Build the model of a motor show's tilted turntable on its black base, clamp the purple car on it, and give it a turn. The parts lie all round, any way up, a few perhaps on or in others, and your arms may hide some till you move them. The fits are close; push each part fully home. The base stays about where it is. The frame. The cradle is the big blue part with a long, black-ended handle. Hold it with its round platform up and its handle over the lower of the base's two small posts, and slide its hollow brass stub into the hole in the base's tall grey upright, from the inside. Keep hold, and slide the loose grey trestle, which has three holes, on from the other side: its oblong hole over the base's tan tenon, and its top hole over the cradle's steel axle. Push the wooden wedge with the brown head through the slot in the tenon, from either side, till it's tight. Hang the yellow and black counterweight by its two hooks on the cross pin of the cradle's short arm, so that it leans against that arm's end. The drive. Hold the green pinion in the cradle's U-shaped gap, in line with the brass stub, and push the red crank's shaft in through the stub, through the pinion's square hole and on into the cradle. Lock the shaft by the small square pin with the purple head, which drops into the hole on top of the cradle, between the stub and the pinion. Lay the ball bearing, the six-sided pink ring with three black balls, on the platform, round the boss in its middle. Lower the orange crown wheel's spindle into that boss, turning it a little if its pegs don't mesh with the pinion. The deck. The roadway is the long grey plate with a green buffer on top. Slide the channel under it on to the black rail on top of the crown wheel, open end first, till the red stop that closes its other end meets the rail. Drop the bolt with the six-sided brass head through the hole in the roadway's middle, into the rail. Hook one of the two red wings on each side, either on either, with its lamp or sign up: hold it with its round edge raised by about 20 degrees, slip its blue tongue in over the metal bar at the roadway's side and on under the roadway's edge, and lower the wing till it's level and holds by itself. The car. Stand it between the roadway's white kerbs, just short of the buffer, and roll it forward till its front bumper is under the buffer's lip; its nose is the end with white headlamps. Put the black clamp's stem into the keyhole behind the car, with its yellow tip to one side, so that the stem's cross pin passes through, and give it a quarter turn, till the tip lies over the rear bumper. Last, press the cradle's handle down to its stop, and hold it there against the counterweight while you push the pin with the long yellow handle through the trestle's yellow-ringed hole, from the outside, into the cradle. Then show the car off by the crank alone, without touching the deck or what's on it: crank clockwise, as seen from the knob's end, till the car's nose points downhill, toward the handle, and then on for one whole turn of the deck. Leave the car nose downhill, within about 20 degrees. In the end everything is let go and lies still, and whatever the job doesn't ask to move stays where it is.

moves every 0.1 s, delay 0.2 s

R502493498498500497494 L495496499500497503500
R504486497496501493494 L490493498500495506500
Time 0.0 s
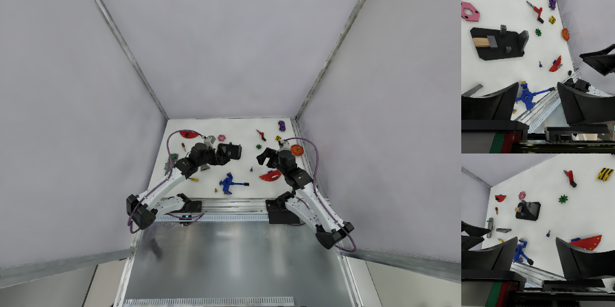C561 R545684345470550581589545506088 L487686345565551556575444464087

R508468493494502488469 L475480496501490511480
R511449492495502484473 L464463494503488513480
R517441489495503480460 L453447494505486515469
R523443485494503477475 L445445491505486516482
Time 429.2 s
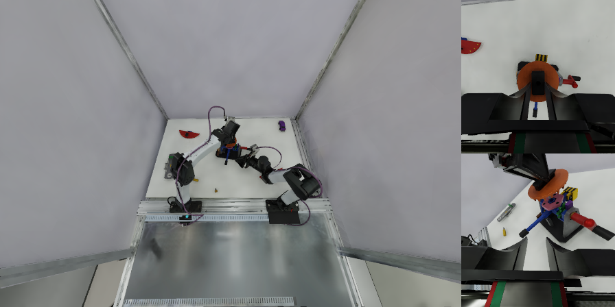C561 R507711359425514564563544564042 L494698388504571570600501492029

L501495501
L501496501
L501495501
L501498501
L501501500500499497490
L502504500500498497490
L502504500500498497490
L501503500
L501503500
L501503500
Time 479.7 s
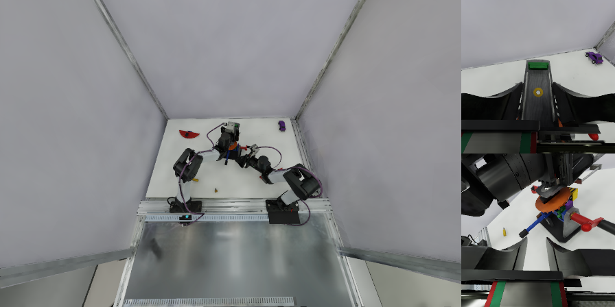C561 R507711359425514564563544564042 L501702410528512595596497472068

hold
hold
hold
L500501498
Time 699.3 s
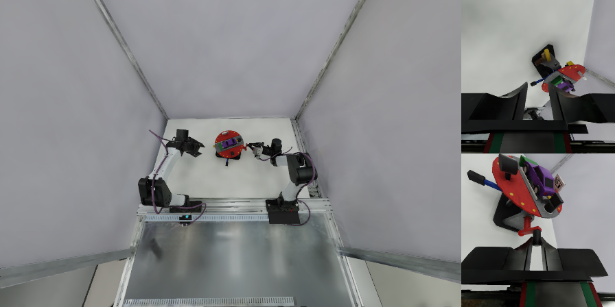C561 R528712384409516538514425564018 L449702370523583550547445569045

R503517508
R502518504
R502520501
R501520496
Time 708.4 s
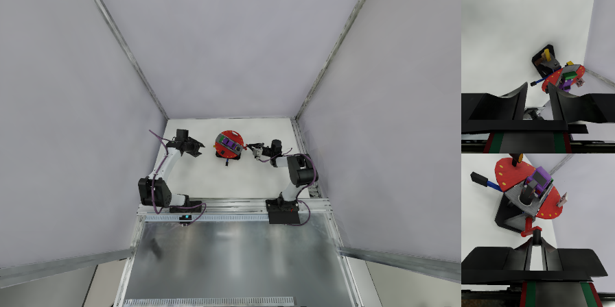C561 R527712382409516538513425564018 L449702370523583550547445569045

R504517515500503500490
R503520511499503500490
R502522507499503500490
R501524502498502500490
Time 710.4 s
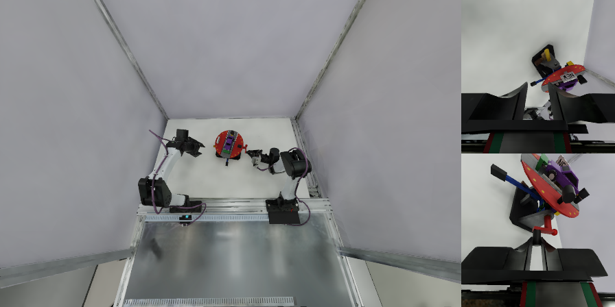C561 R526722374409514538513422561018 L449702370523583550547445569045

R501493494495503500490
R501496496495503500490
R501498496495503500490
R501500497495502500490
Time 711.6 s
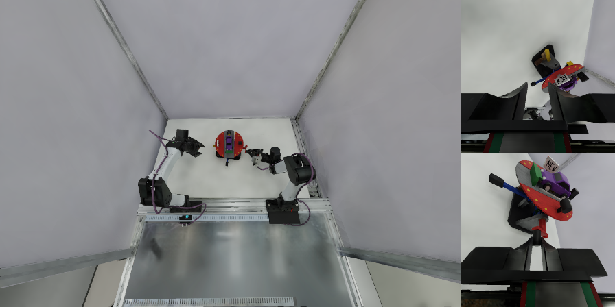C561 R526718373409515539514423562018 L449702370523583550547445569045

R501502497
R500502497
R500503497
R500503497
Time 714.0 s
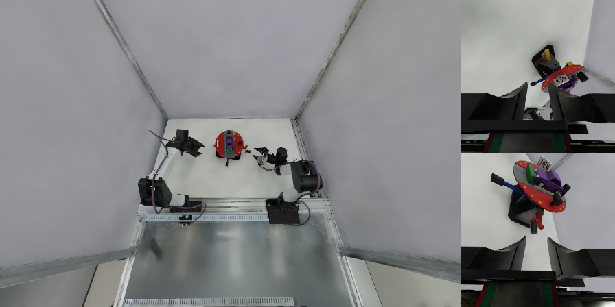C561 R535714370410515541516424562048 L449702370523583550547445569045

R510505491
R510505491
R507505492
R504506493
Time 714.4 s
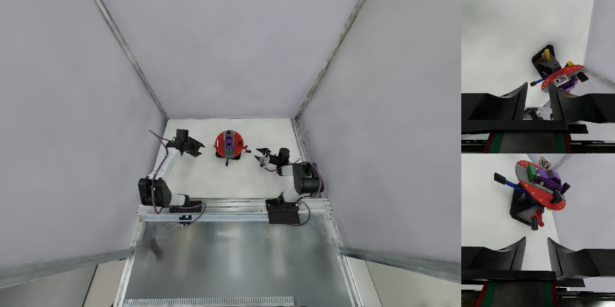C561 R538714369410515541516424563048 L449702370523583550547445569045

R502507494
R502507495
R502506495
R502505496
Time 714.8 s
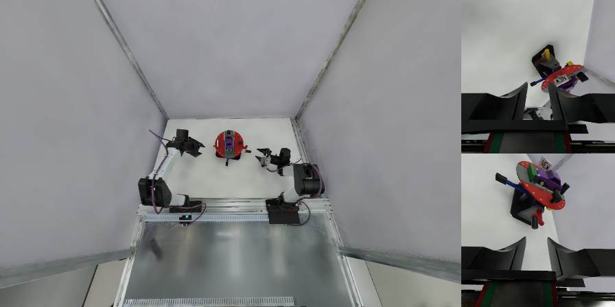C561 R539713368410515540515424563048 L449702370523583550547445569045

R501503498
hold
hold
hold
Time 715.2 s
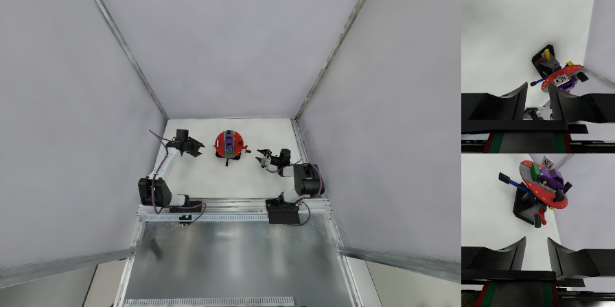C561 R539715367410516540515424564048 L449702370523583550547445569045

hold
hold
hold
hold
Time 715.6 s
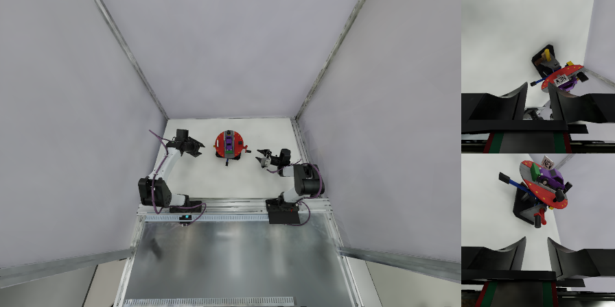C561 R539715367410516540515424564048 L449702370523583550547445569045

hold
hold
hold
hold
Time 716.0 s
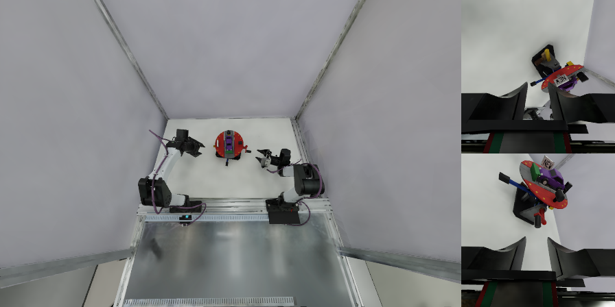C561 R539715367410516540515424564048 L449702370523583550547445569045

hold
hold
hold
hold
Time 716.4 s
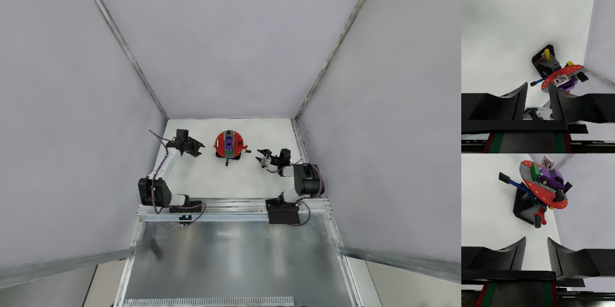C561 R539715367410516540515424564048 L449702370523583550547445569045

done
